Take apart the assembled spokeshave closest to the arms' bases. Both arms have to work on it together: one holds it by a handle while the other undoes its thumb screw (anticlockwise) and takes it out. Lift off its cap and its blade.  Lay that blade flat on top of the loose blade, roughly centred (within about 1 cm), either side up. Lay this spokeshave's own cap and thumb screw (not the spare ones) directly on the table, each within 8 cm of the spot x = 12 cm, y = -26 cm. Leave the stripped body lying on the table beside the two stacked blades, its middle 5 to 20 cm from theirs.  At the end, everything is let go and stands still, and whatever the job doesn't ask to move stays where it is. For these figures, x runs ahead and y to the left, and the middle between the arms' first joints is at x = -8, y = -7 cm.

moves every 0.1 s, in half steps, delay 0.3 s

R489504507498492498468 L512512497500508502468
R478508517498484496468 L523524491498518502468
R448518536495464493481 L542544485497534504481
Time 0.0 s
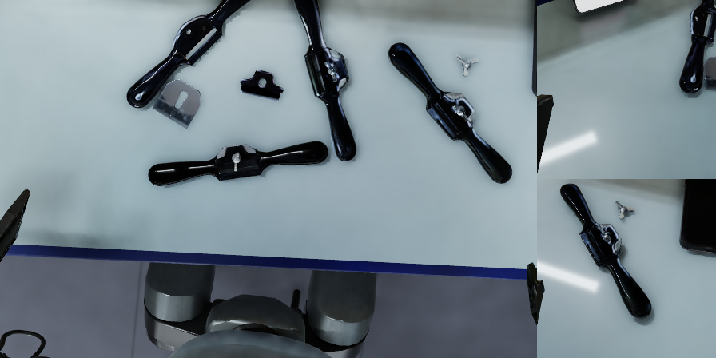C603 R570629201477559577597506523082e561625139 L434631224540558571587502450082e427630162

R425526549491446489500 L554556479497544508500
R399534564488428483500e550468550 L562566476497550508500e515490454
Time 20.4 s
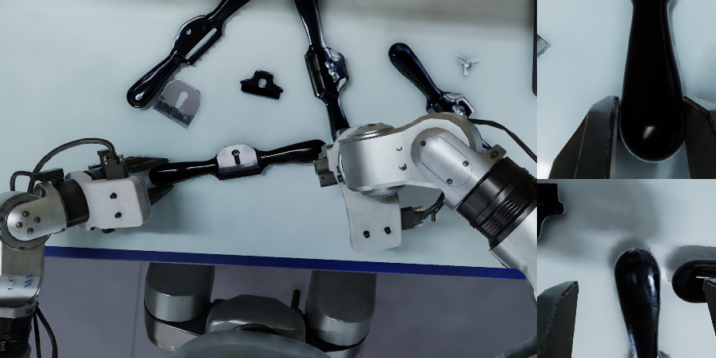C603 R516663216505598483401502485052e551599208 L469674214572568514516503401026e429631161

R398498504515504504500
R437514510510506503500
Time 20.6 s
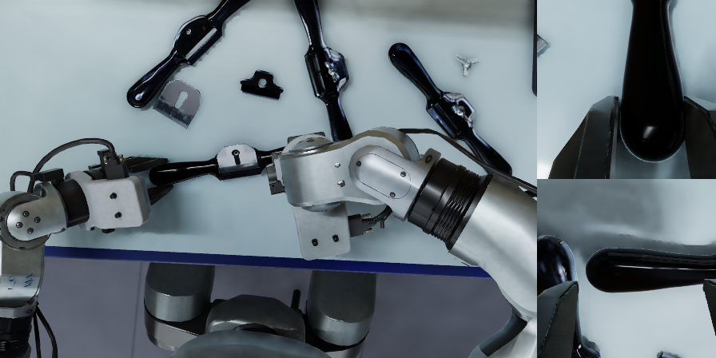C603 R504663216504599488401502485052e544601210 L469674214572568514516503401026e429631161

R463532508506504503500
R487536508504504503500
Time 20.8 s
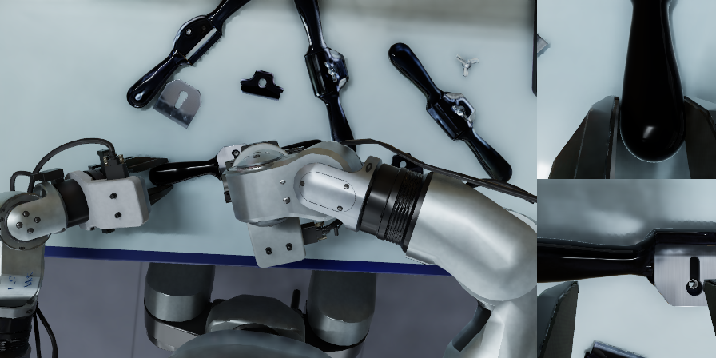C603 R494663215503600491401502485052e537602212 L469674214572568514516503401026e429631161

R494534503
R496520502
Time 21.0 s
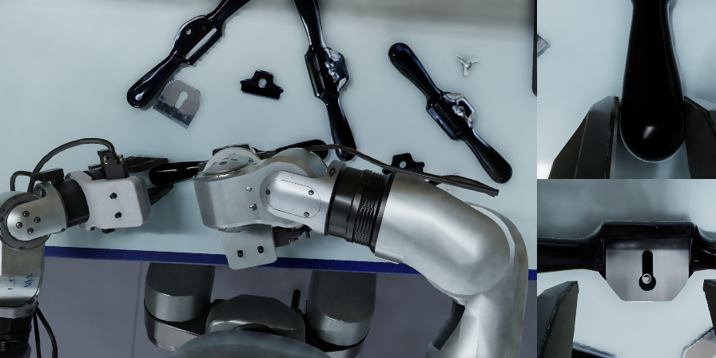C603 R491665216503600493401502487052e534604212 L469674214572568514516503401026e429631161

R494510501
R494502499
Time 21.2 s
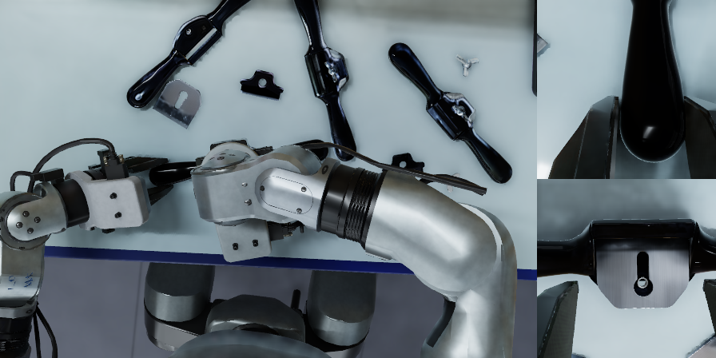C603 R491668216502600493401502487052e533606211 L469674214572568514516503401026e429631161

R494502497
R494502497
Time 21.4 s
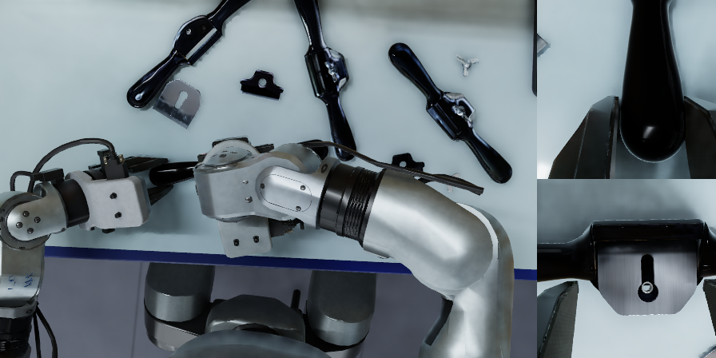C603 R491669217503600494401502488052e533606211 L469674214572568514516503401026e429631161

R494500497
R496500498
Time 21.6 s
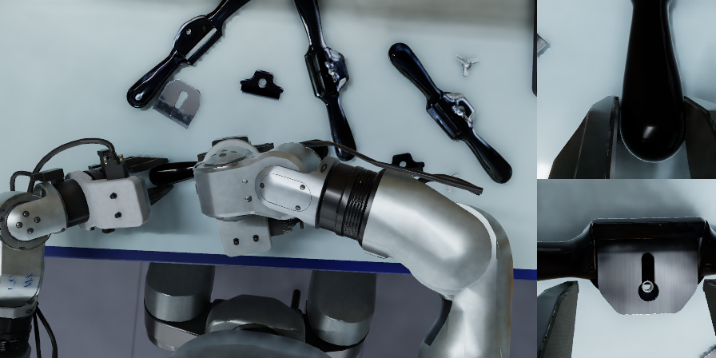C603 R491669217503600494401502488052e533606211 L469674214572568514516503401026e429631161

hold
hold
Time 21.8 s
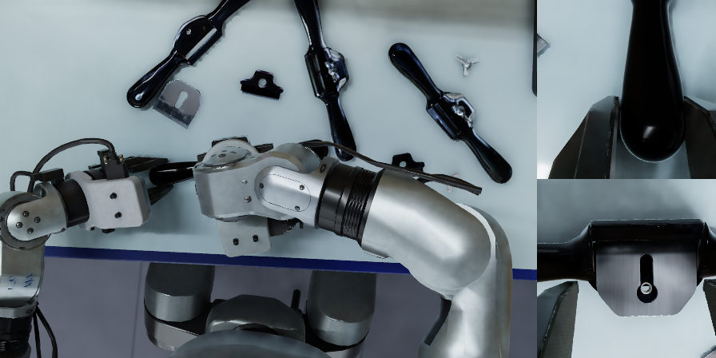C603 R491670217502600494401502488052e533607211 L469674214572568514516503401026e429631161

hold
hold
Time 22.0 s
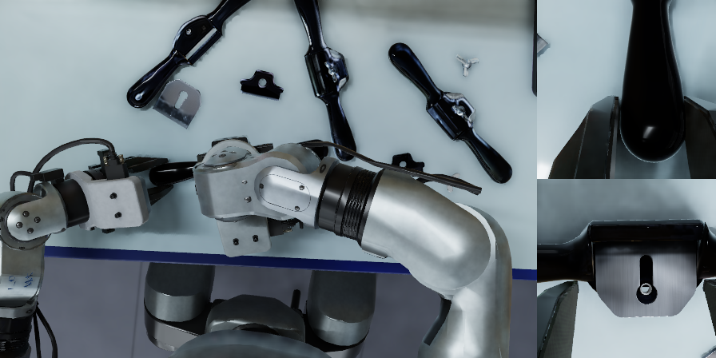C603 R491670217502600494401501488052e533607211 L469674214572568514516503401026e429631161

hold
R498506500
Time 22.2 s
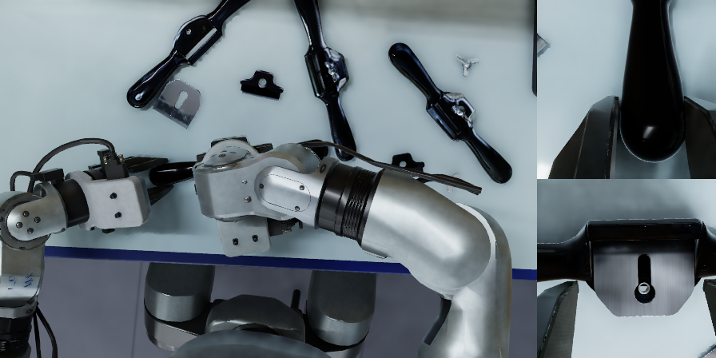C603 R490669217502600494401501488052e533607211 L469674214572568514516503401026e429631161

R498514502
R500514504
R505510505
R504504502
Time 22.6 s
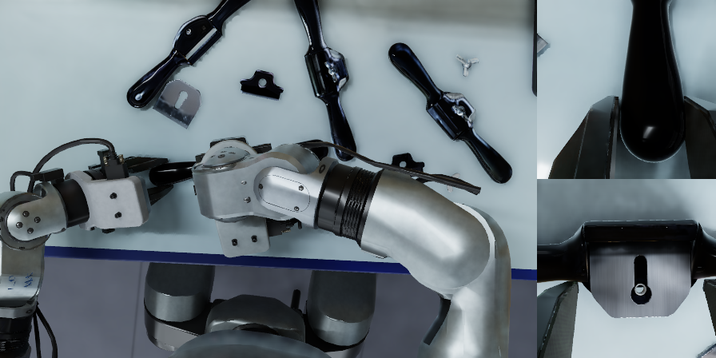C603 R489670216501600494401500487052e533607211 L469674214572568514516503401026e429631161

R504502502
R504502502500500498494
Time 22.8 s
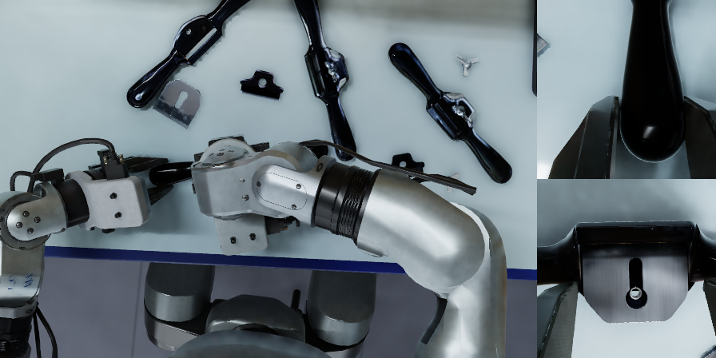C603 R489671217501600494401500487052e532608211 L469674214572568514516503401026e429631161

R504502502500500498494
R504502502500500498487
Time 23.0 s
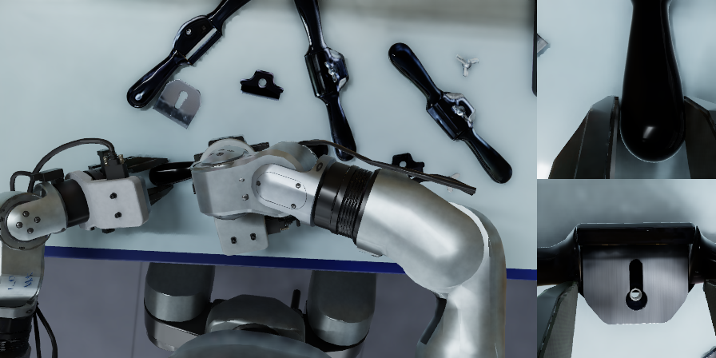C603 R489671216501600494401500487052e532608211 L469674214572568514516503401026e429631161

R502502502500500498487
R500502500500500500490
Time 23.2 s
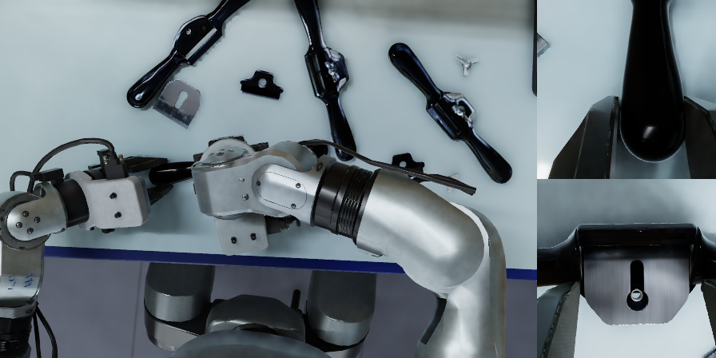C603 R490671217501600494401500486048e532608211 L469674214572568514516503401026e429631161

R500502500502502500494
R500502500502502500494
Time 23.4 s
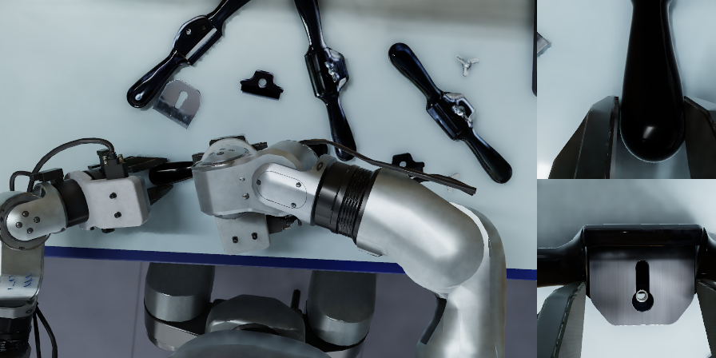C603 R490671217502600494401501486045e532608211 L469674214572568514516503401026e429631161

R500502502500502500494
R500502502500500500504
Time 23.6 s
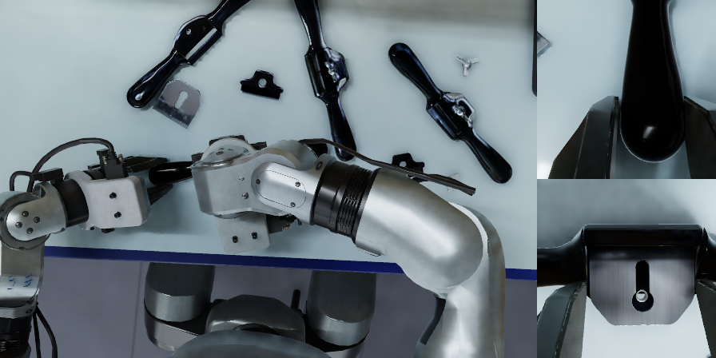C603 R490671217502600494401501486045e532608211 L469674214572568514516503401026e429631161

hold
hold
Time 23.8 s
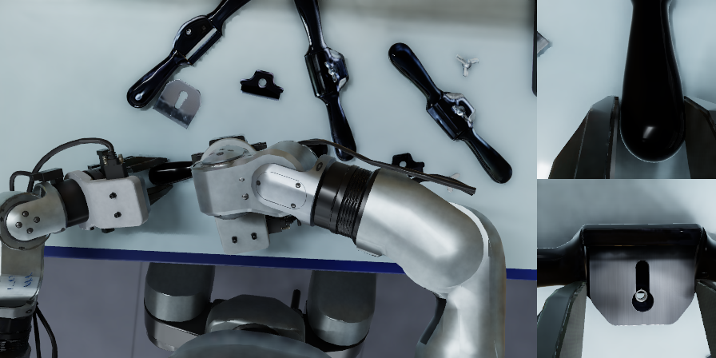C603 R490671217502600494401501486045e532608211 L469674214572568514516503401026e429631161

hold
R500498500510502501500
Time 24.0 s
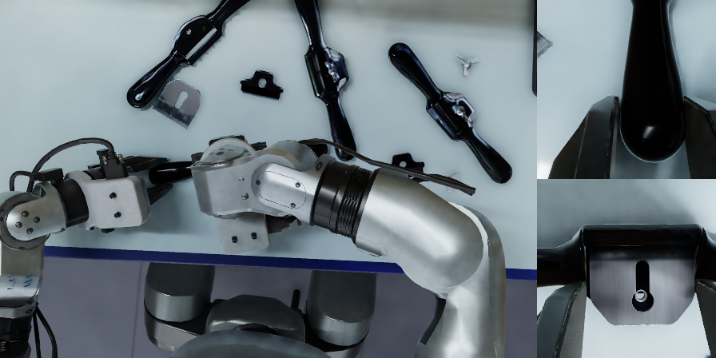C603 R490671217502600494401501486045e532608211 L469674214572568514516503401026e429631161

R500496502518502502500
R499492510516502502500
R498492518508500501500
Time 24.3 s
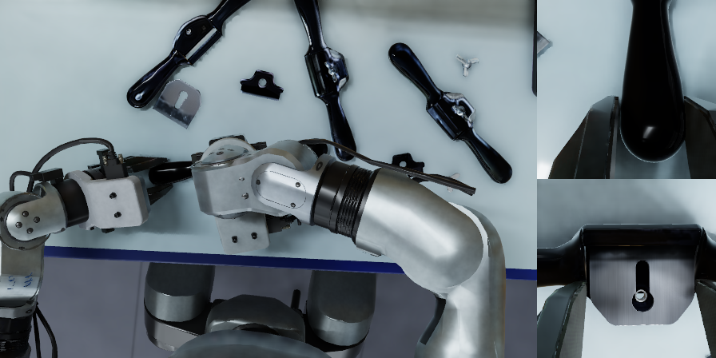C603 R490671217501600494401501486045e533607211 L469674214572568514516503401026e429631161

R497488525
R498484531
